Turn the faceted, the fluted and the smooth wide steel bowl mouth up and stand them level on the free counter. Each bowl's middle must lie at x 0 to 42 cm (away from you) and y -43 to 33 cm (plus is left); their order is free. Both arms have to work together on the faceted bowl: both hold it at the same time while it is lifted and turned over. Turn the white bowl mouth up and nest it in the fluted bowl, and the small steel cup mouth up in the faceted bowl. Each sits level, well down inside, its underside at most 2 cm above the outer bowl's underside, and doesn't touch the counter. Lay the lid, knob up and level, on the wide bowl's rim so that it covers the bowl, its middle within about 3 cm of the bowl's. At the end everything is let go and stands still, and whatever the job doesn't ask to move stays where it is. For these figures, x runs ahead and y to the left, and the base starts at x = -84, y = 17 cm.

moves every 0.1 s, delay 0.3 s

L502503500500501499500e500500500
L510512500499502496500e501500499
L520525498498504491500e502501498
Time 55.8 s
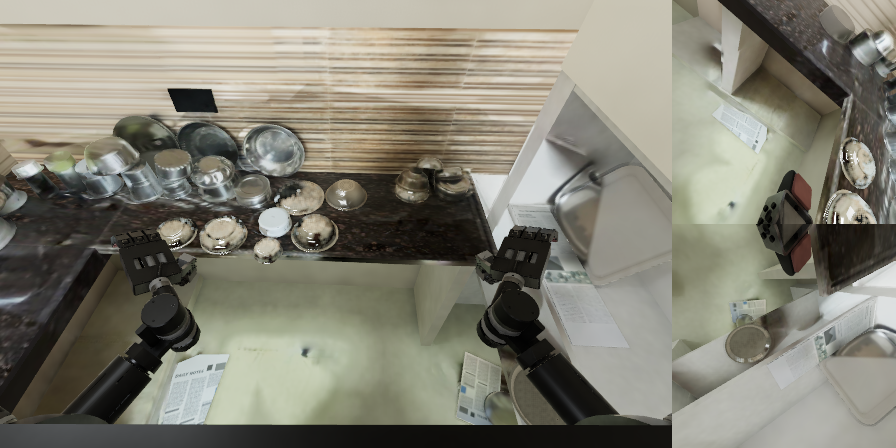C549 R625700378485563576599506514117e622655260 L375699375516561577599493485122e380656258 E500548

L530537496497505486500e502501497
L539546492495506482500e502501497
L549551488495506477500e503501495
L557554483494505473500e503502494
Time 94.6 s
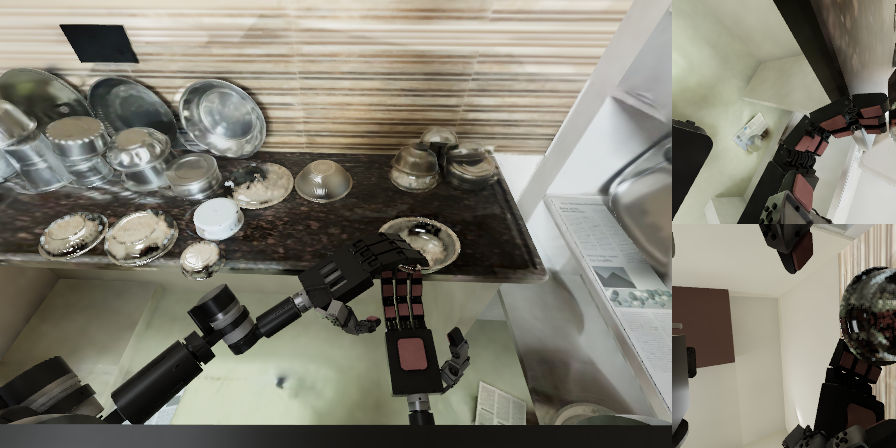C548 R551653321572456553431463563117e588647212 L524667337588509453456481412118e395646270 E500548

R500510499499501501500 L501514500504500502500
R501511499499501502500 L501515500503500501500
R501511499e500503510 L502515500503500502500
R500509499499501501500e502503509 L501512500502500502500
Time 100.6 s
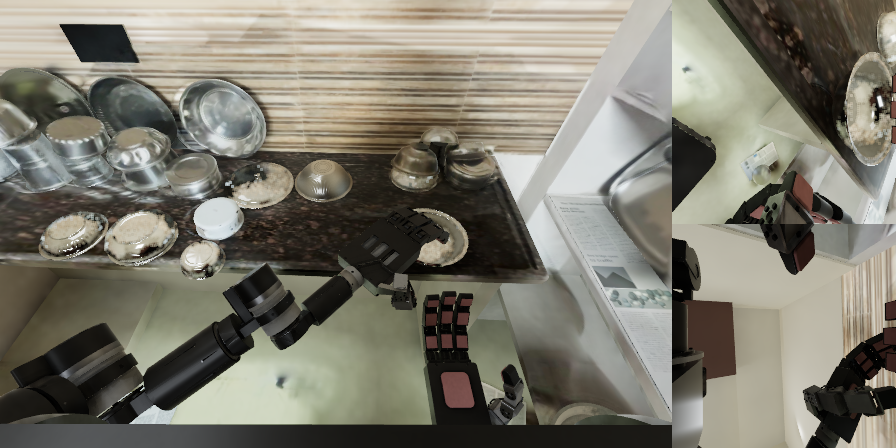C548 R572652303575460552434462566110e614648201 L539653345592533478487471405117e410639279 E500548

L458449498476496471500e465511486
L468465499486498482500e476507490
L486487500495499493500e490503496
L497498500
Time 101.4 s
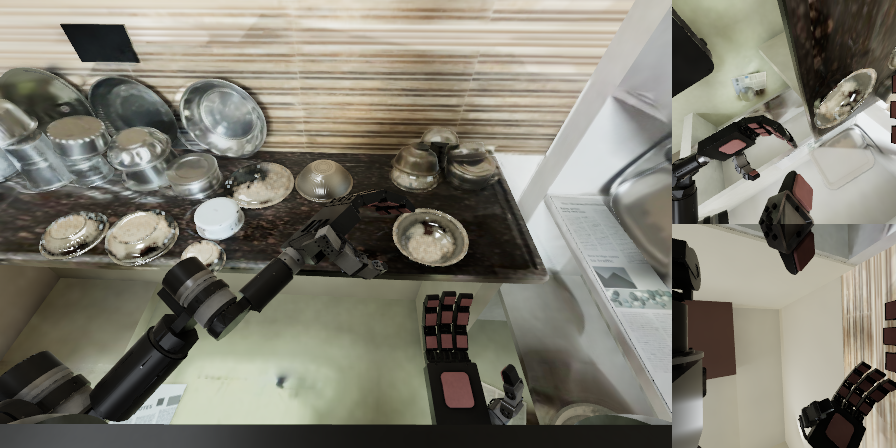C548 R572652303575460552434462566110e614648201 L521628342595473482470442424117e394645273 E500548

L500499494494500495500e500504492
L498498488489500489500e500508482
L496497484484500484500e501511472
L492495483480499479500e501513463
L486493483476498475500e501513455
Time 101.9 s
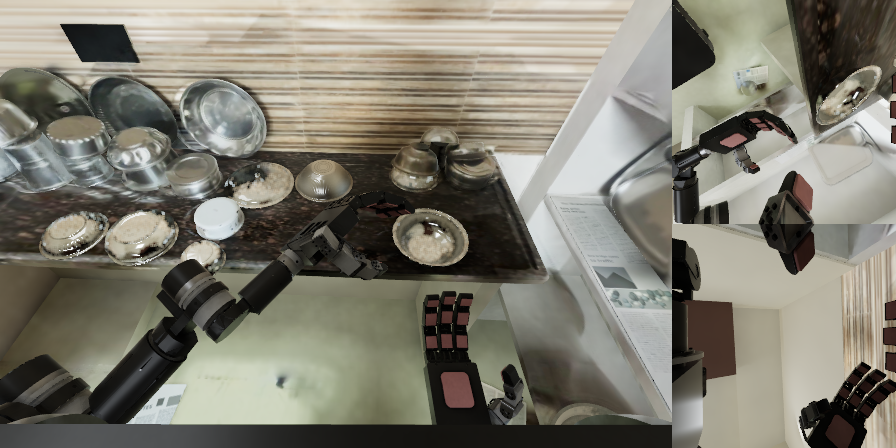C548 R572652303575460552434462566110e614648201 L521627341593466484466440428117e394646270 E500548

L478493485473496472500e502512448
L469494489471494469500e502510442
L460498493470493468500e502506438
L450503497469491466500e502501435
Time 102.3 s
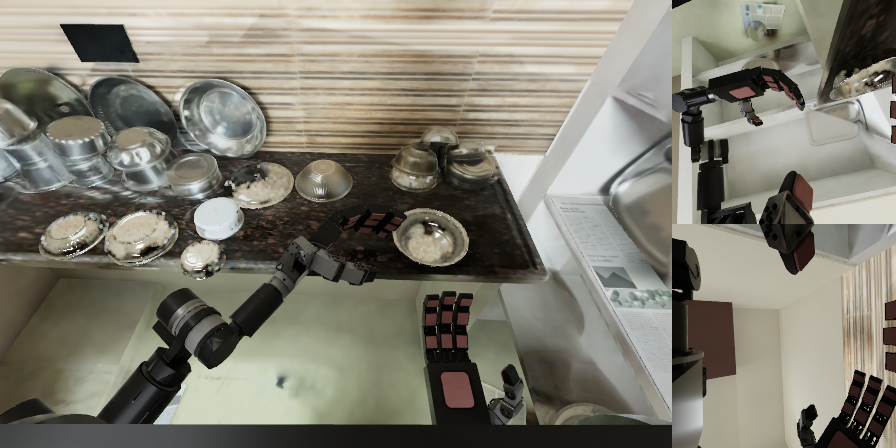C548 R572652303575460552434462566110e614648201 L517624334575434502445435448117e394651254 E500548

L440509500469488465500e501496433
L432518500471486466500e501491433
L425526498473485468500e501486434
L421533495474483469500e501481437
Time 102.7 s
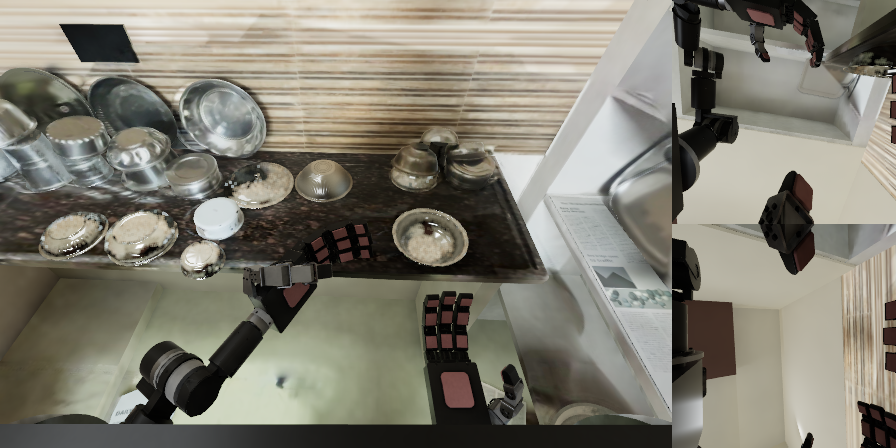C548 R569657305575460552434462566110e611653203 L494627334532417545419451467117e392657230 E500548

L419538490475482470500e501478441
L421540483479482474500e500475446
L424540479481482476500e500474452
L431539475483483479500e499475459
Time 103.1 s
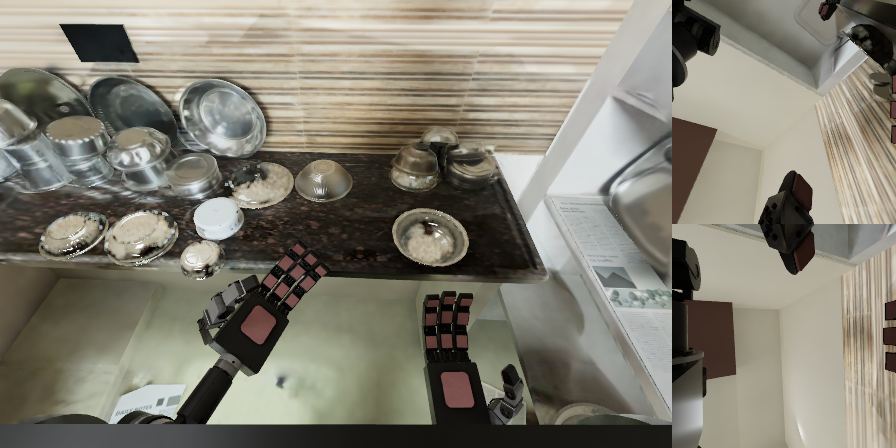C548 R569657305575460552434462566110e611653203 L462638334480439576411480460117e392651203 E500549

L441533474487484483500e499476466
L453527476490487487500e500480474
L466520481493491491500e499485481
L480511489496495496500e500491489
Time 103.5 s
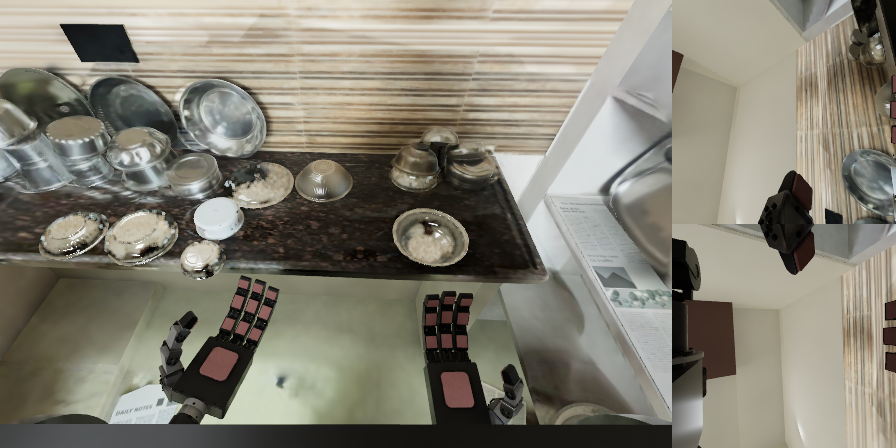C548 R572652303575460552434462566110e614648201 L433649322443473578420496440117e395636182 E500549

L493504496e501496496
L499501499
hold
hold
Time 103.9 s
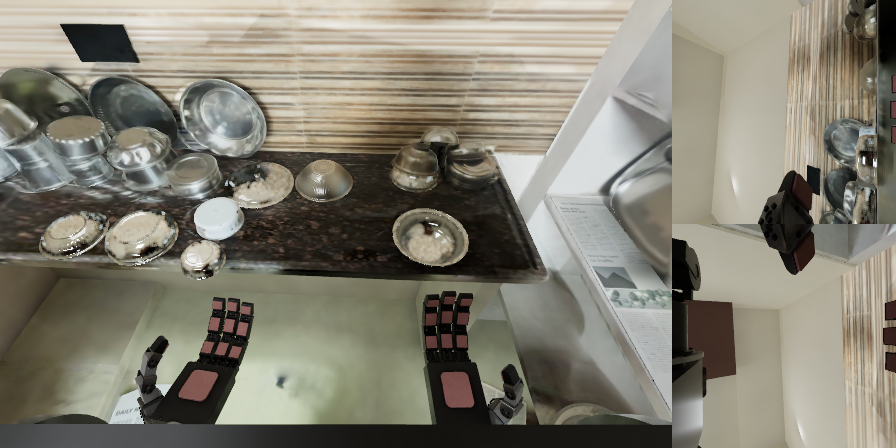C548 R572652303575460552434462566110e613648201 L421655316432486572427499432117e395630175 E500549

hold
B501504500
B502509500
B502514500
B502518500
B503520500
B503521500
B503522500
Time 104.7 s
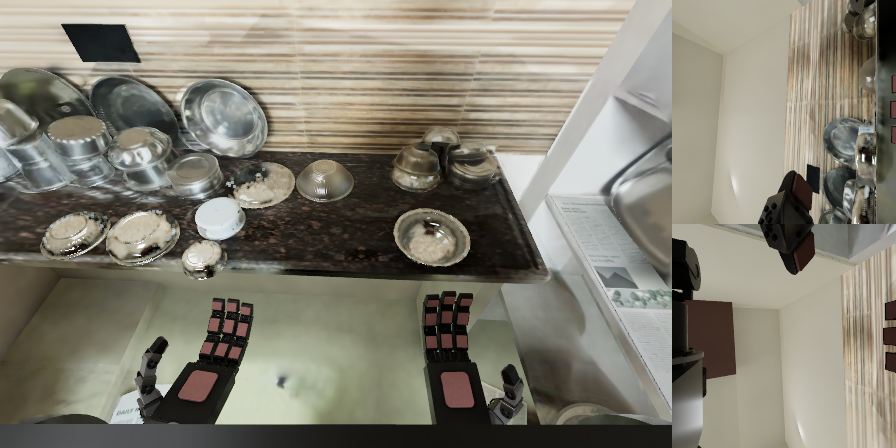C548 R572652303575460552434462566110e613648201 L420655316432487572427499431117e395630174 E500549

B503522500
B503522500
B503522500
B503522500
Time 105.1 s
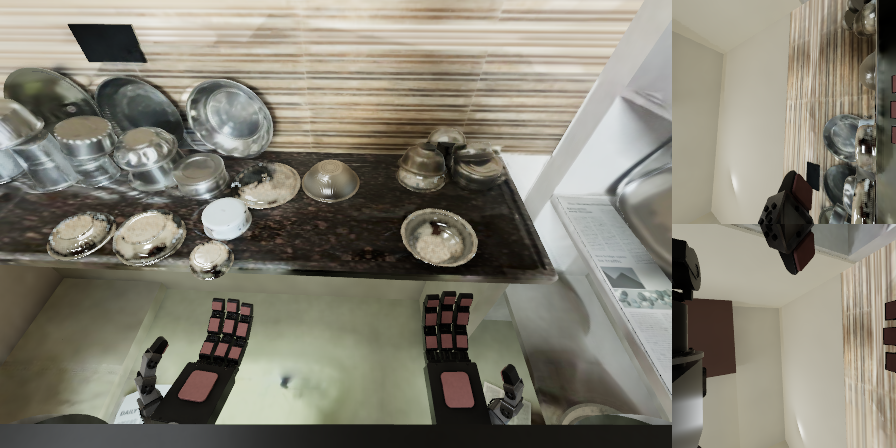C549 R573652308575460553434462565110e615648206 L422655320432487572428499431117e397629179 E500549

B503522500
B503522500
B503522500
B503522500
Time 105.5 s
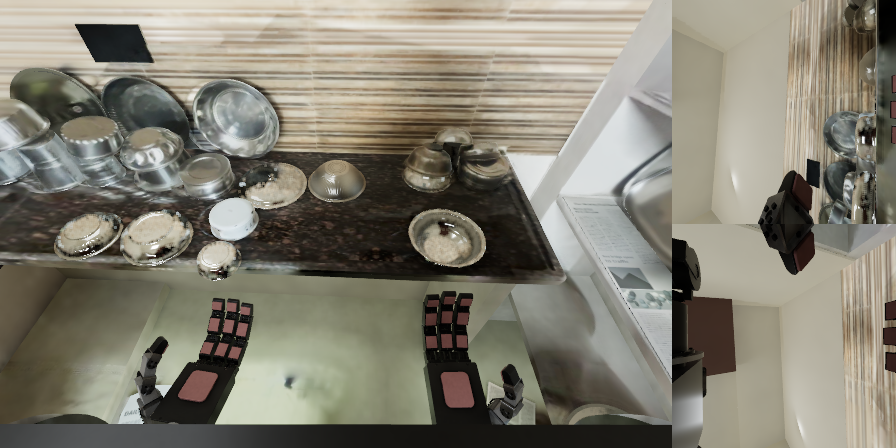C549 R570657303575460552435462566110e611653201 L419660317432487572427499432117e393635176 E500549

B503522500
B503522500
B504522500
B504522500
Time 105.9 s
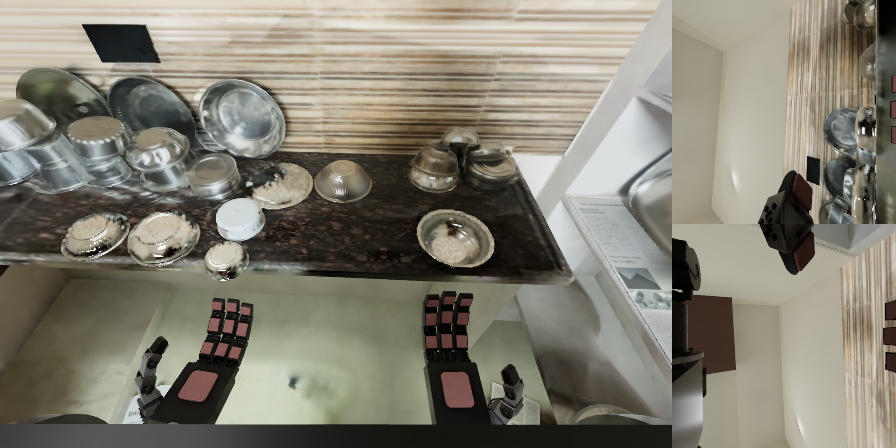C549 R574655304575460553434462565110e616651203 L422658317432487572428499431117e397633175 E500549

B504521500
B503521500
B503521500
B503522500
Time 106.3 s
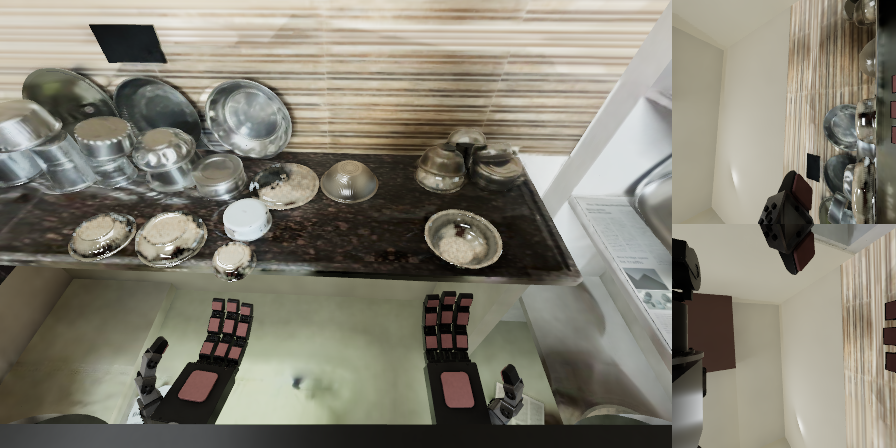C548 R569654304575460553434462565110e611650202 L417657316432487572428499431117e392632175 E500549

B503522500
B503522500
B503522500
B503522500
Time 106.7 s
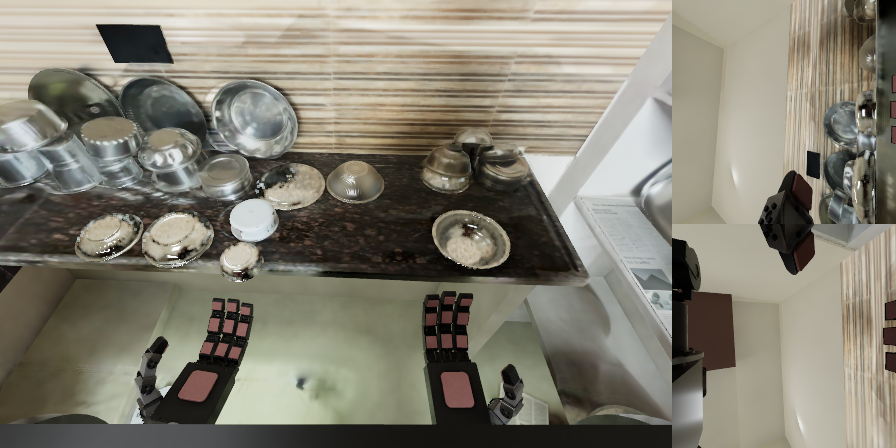C548 R570655305575460553434462565110e612650203 L419658318432487572427499431117e394632177 E500549

B503522500
B503522500
B503522500
B503522500
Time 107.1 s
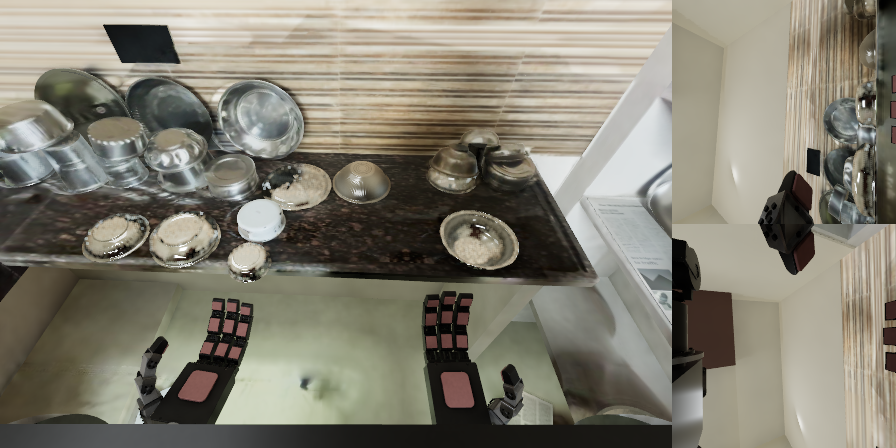C549 R569650306575460553434462565110e612646204 L418653317431487572428499431117e394628176 E500549

B503522500
B503522500
B503522500
B504522500
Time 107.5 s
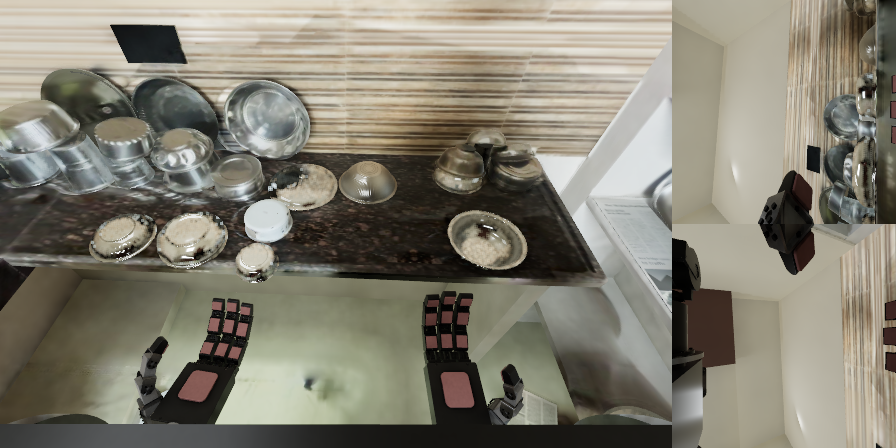C548 R570654304575460552435462566110e611650202 L419657318432487573427499432117e393632177 E500549

B504521500
B504521500
B503521500
B503522500
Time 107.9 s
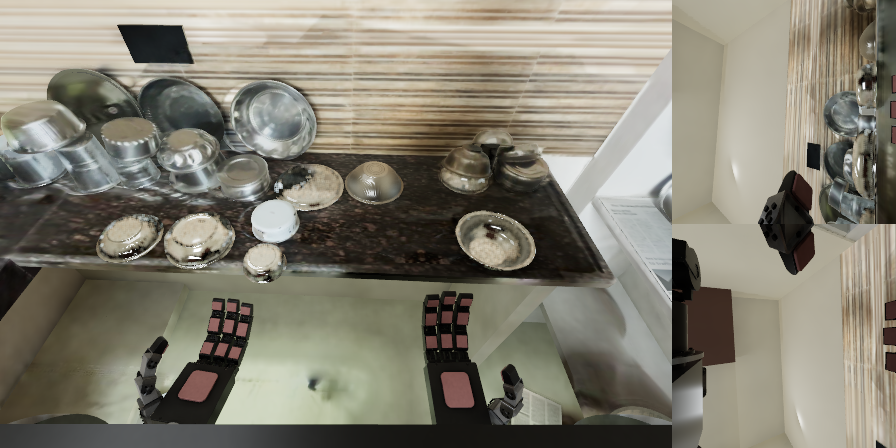C548 R576652307575460553434462565110e618648205 L425655320432487572427499431117e400629178 E500549

B503522500
B503522500
B503522500
B503522500
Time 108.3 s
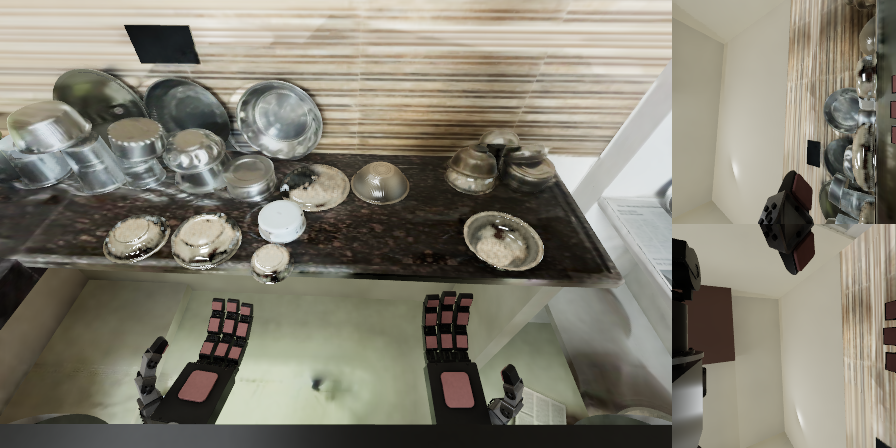C548 R572656305575460553434462565110e615652204 L421659317432487572428499431117e396634176 E500549

B503522500
B503522500
B503522500
B503522500
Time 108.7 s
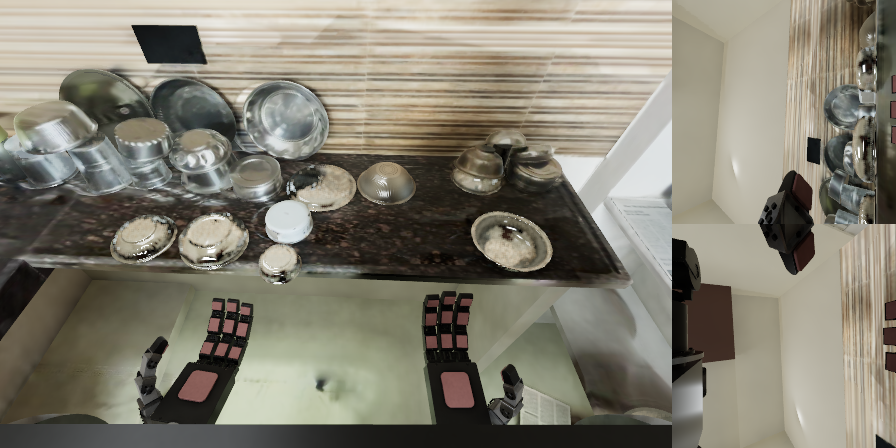C549 R572656304575460553434462565110e614652202 L420659316432487572428499431117e396634174 E500549

B503522500
B503522500
B503522500
B503522500
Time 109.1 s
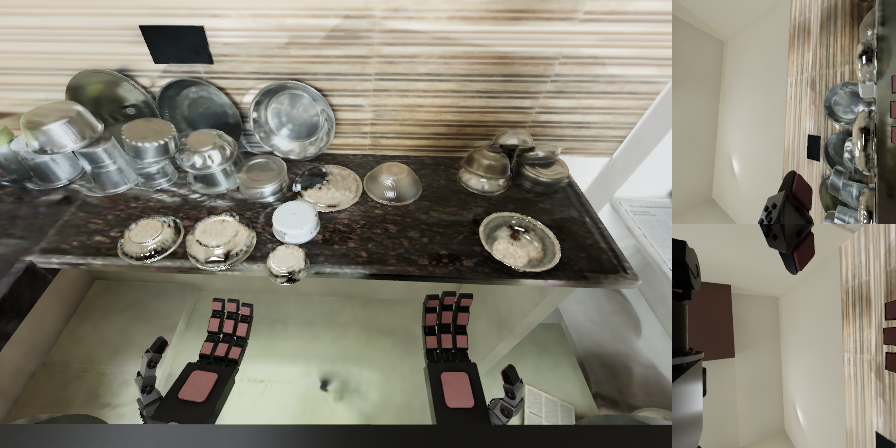C549 R570659306575460553434462565110e612655204 L418662318432487572428499431117e394637177 E500549

B504522500
B504521500
B504521500
B503521500
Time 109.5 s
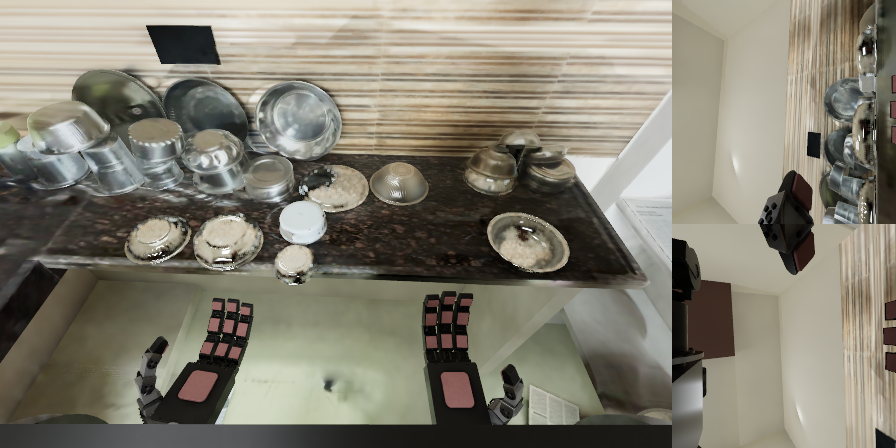C548 R569655303575460552434462565110e611651201 L418658316432487572427499431117e393633175 E500549

B503522500
B503522500
B503522500
B503522500
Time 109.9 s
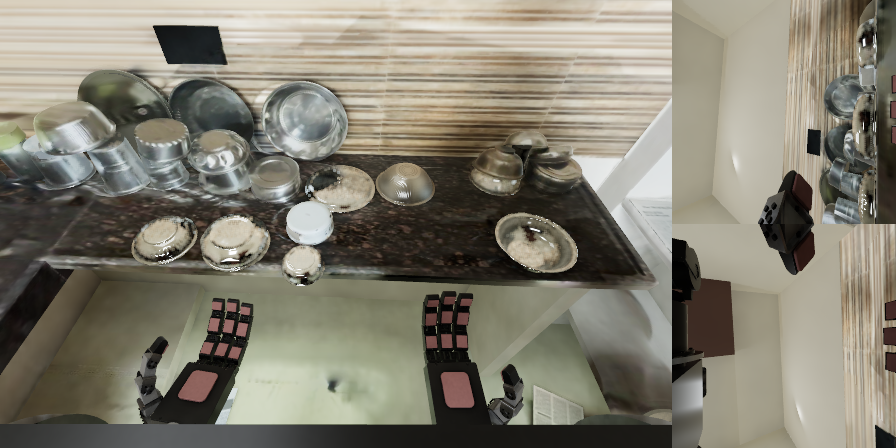C548 R576654304575460553434462565110e618649203 L425657316431487572428499431117e400631175 E500549

B503522500
B503522500
B503522500
B503522500
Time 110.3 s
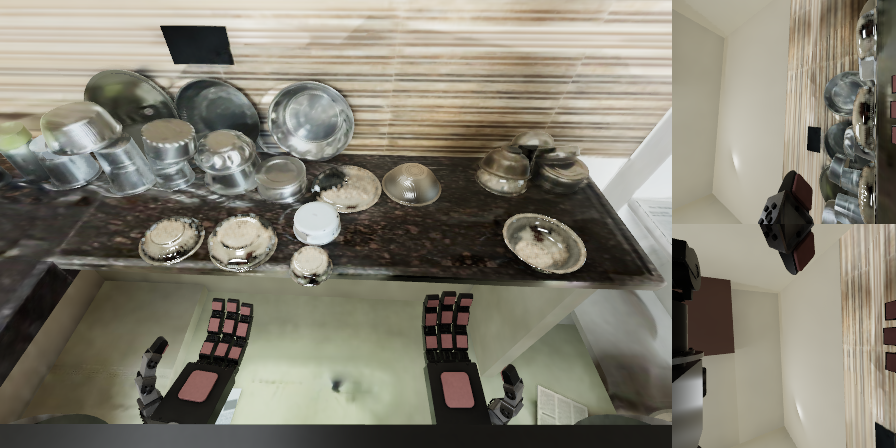C549 R572657302575460553434462565110e614652201 L421660314432487572428499431117e396634173 E500549

B503522500
B503522500
B503522500
B503522500
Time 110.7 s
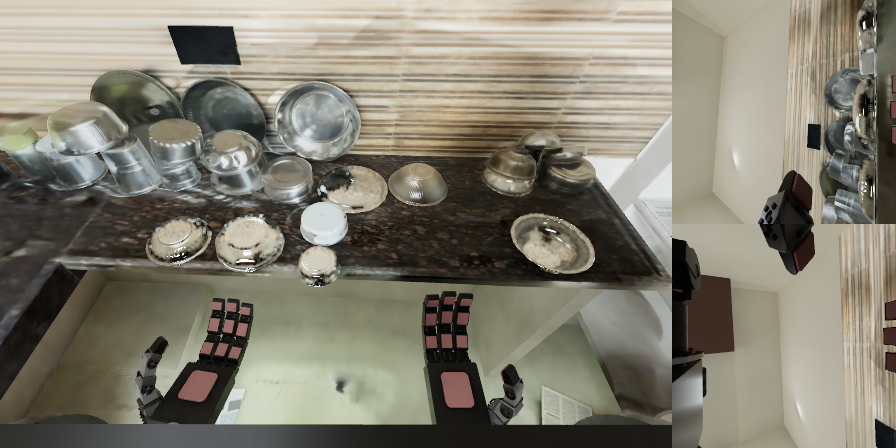C549 R572656303575460552435462566110e613652201 L421659316432487573427499432117e395634175 E500548

B504522500
B504521500
B504521500
B503521500
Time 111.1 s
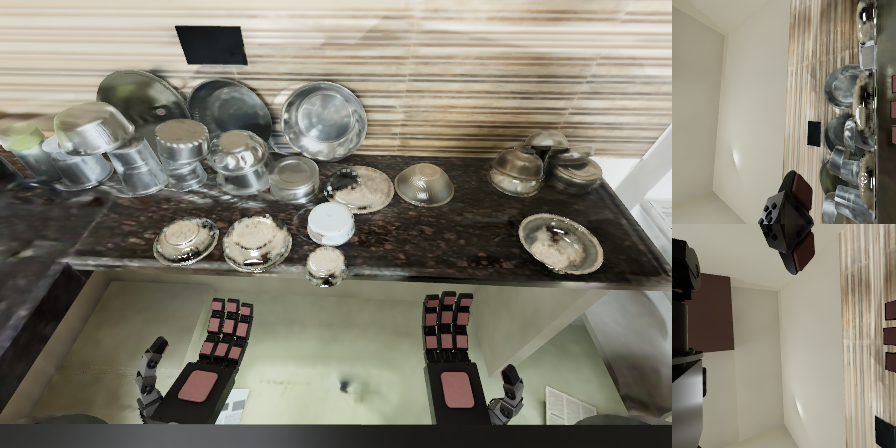C549 R566656300575460552435462566110e608652198 L415659314432487572427499432117e389634172 E500548

B503522500
B503522500
B503522500
B503522500
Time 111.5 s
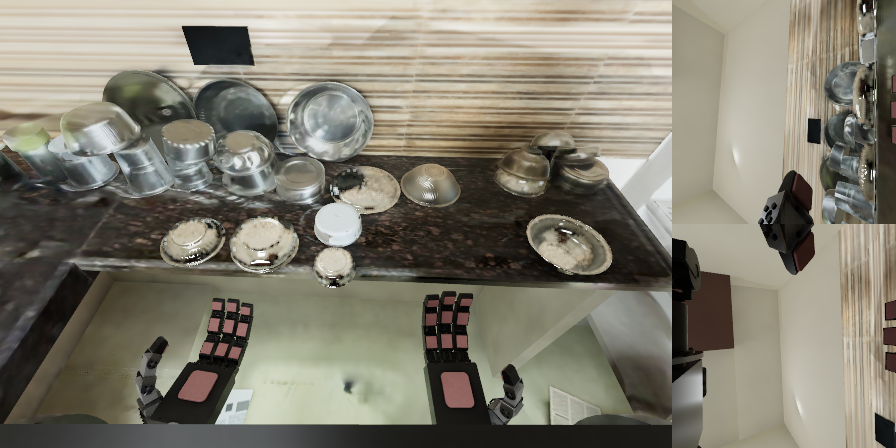C549 R572656305575460553434462565110e615652204 L421659317432487572428499431117e396634175 E500548

B503522500
B503522500
B503522500
B503522500
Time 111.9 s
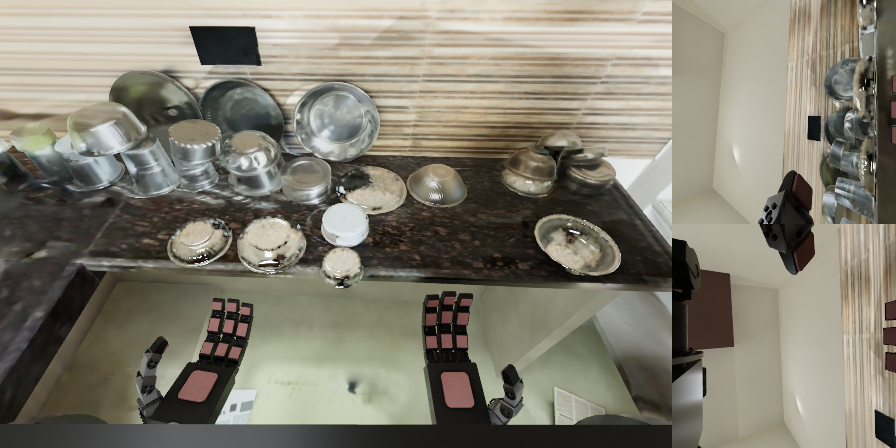C548 R567652305574460554433462564110e610648203 L415656315431487571428499430117e392630173 E500548

B503522500
B503522500
B503522500
B503522500
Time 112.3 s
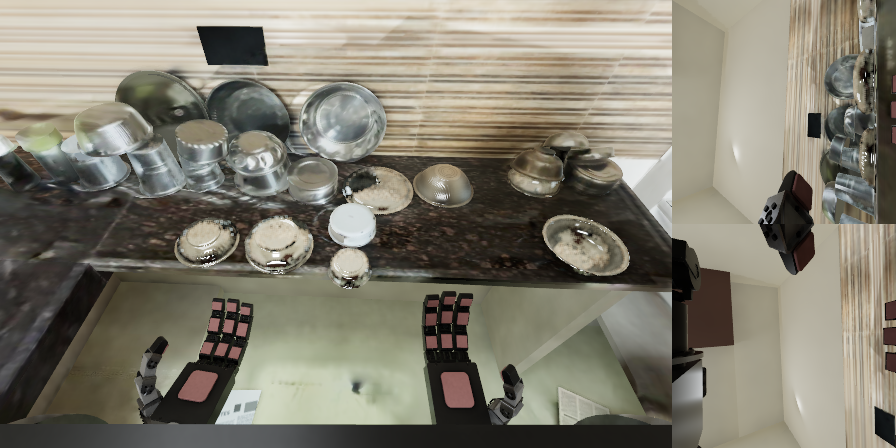C548 R571658306575460553434462565110e613653204 L419661318432487572428499431117e395635176 E500548

B504522500
B504521500
B504521500
B503521500
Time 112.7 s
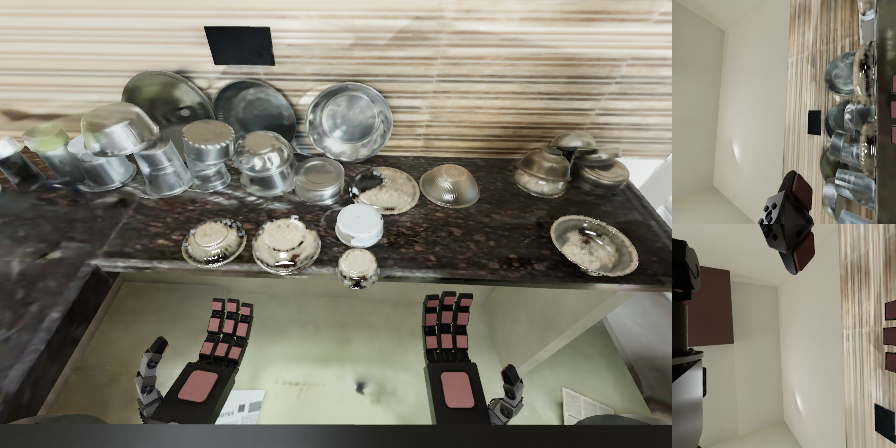C548 R572656303574460553434462565110e615652201 L421659314431487571428499430117e397634172 E500548

B503522500
B503522500
B503522500
B503522500
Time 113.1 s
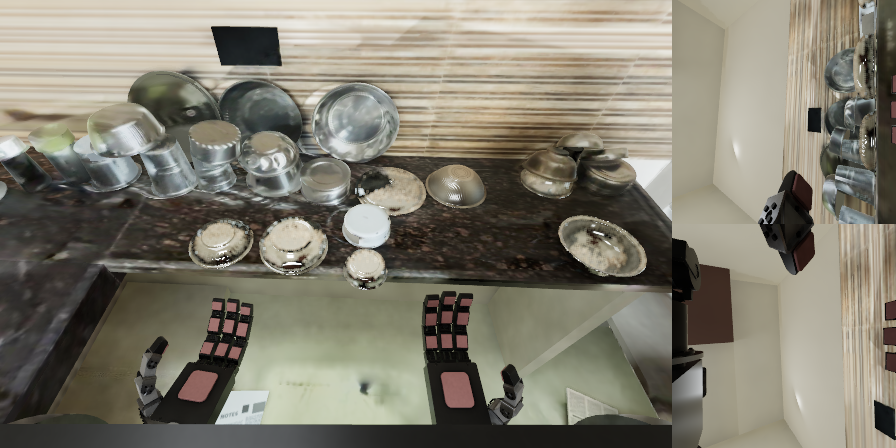C548 R573657303575460553434462565110e615653201 L421660316432487572427499431117e396635175 E500548

B503522500
B503522500
B503522500
B503522500
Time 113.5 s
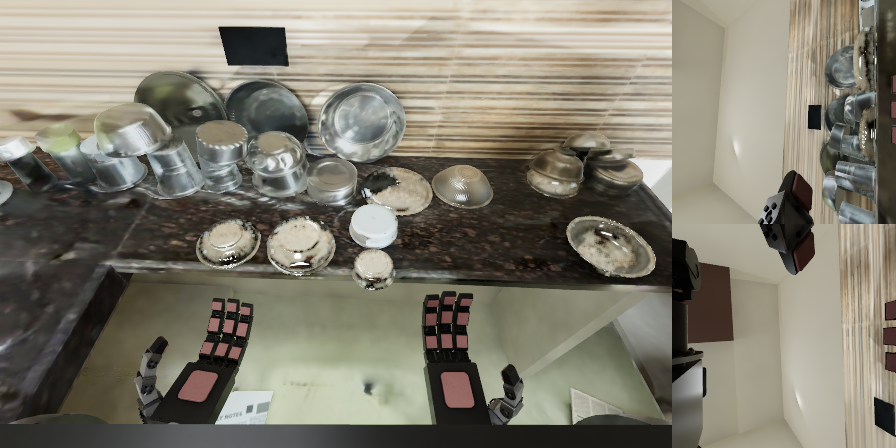C549 R572659306576460552435462566110e613655203 L421662320433487573427499432117e395636178 E500548

B503522500
B503517500
B503512500
B502507500
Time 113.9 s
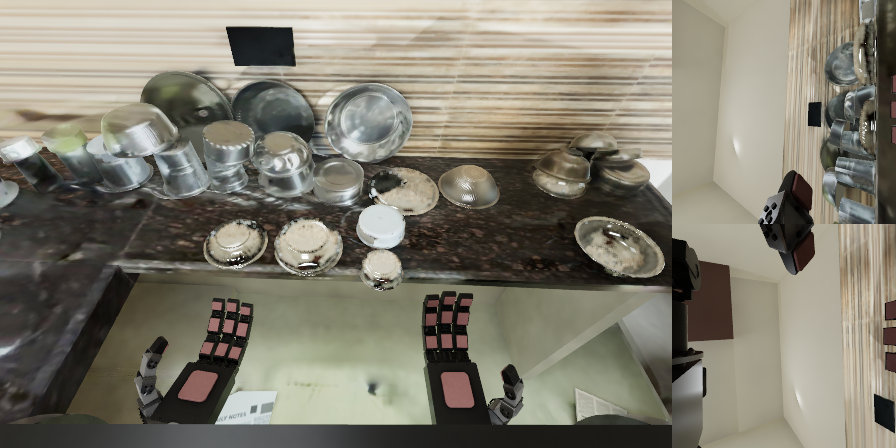C548 R571656305575460552435462566110e613652203 L420659318432487573427499432117e394634177 E500548

hold
hold
hold
hold
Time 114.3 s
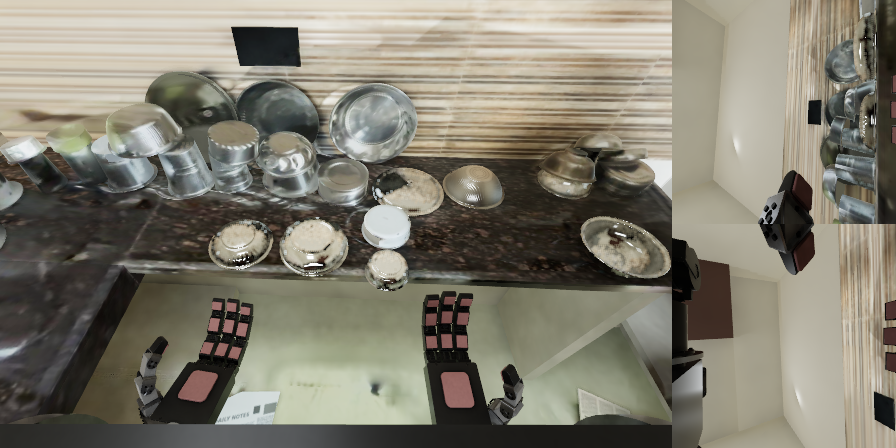C548 R573657304575460553434462565110e615653203 L422660317432487572427499431117e397635176 E500548

R499498501e499501501
R495494504501500498500e497501502
R490488507502501496500e494502504
R485481511502502494500e491502505
R481474515502502493500e490502506
R478469517502502492500e488502507
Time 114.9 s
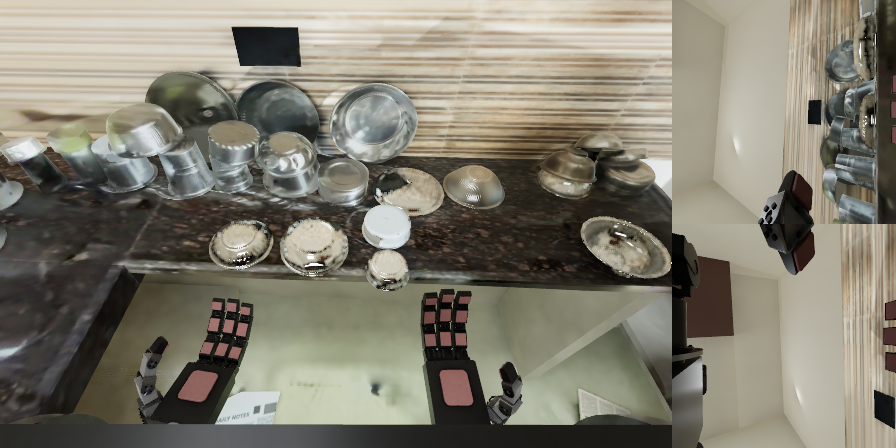C548 R570652308574458552434464565110e612650206 L420657320432487572427499432117e395632179 E500548

R476465518503502490500e486502508
R475461519503503489500e485502509
R474457520504503488500e483502510
R474454519504503488500e482501510
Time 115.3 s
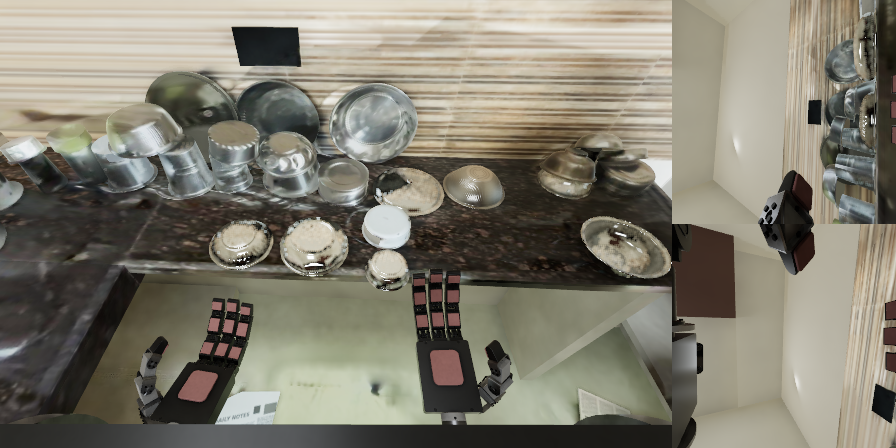C548 R561640315569446548431471566110e607651208 L420657320432487572427499432117e395632179 E500548

R476453518504504487500e482501510
R477452517505504487500e482501511
R479452515505504487500e482500511
R481453513504505488500e483500510
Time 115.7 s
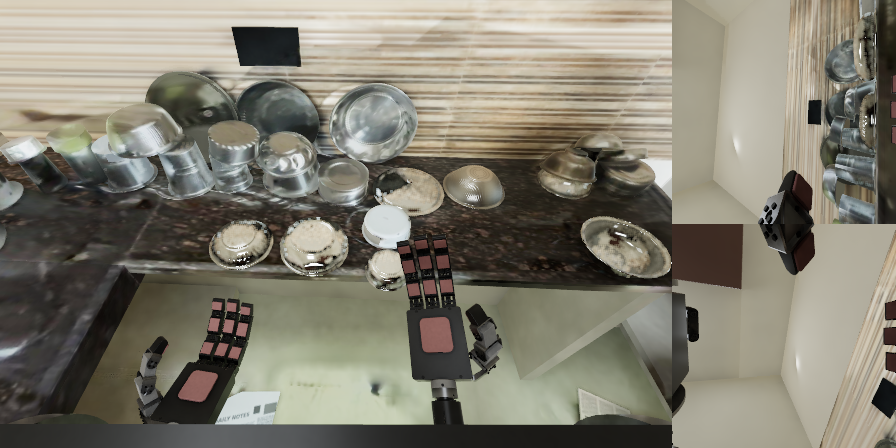C548 R549622323559431542429482568110e601652212 L420657320432487572427499432117e395632179 E500549

R484455511504505488500e484499510
R486457509505504488500e485499509
R489461507504504489500e486498508
R492466506504505491500e487498507
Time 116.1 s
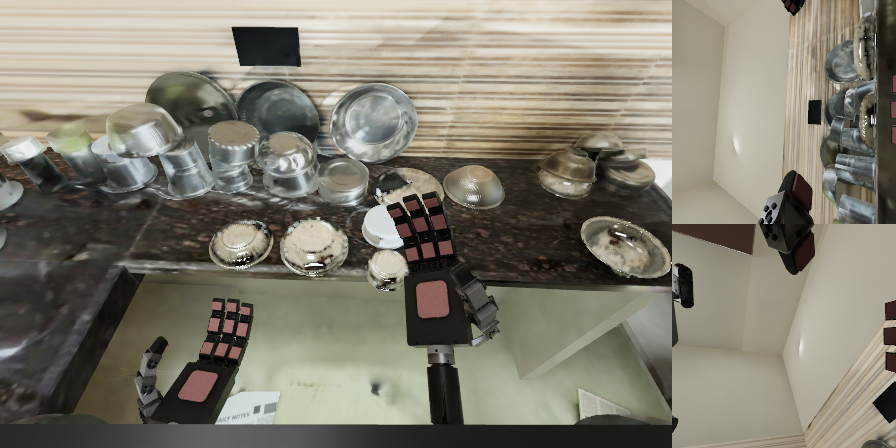C548 R539602329545417534431492572110e593651217 L420657320432487572427499432117e395632179 E500549

R494472504504504493500e489499507
R495478503502503493500e492499505
R497483502502502495500e494499503
R499490501e496500502
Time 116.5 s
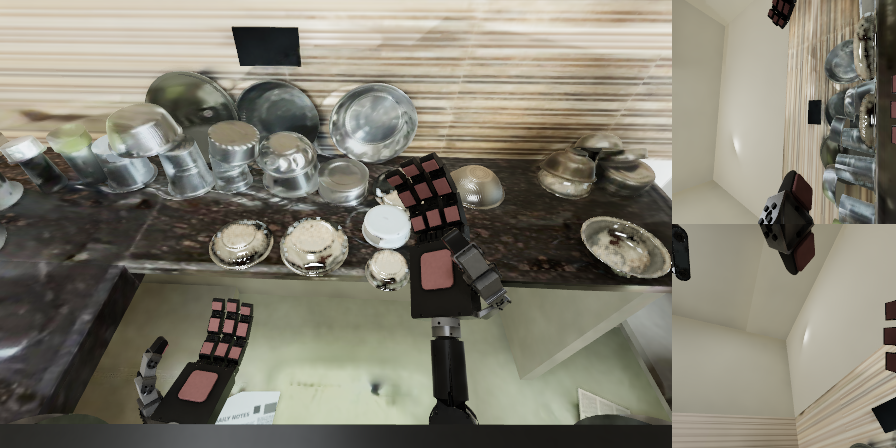C548 R534586332532409526436499576110e588651220 L420657320432487572427499432117e395632179 E500549

R500497500e499500501
hold
hold
hold
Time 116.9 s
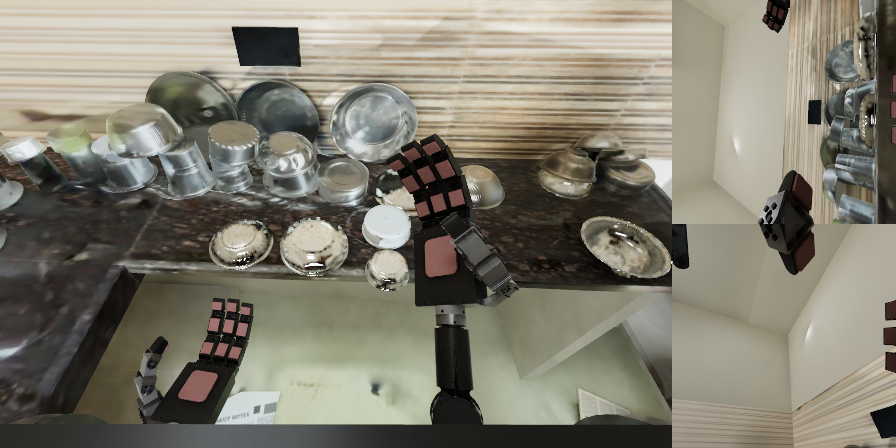C548 R533580333528407523437501578110e586650221 L420657320432487572427499432117e395632179 E500549

hold
R497501501500500499500e498500500
R488503505499499496500e498500505
R477505510499497492500e498502511
R466507513499495489500e497502517
R457510516499494485500e497502523
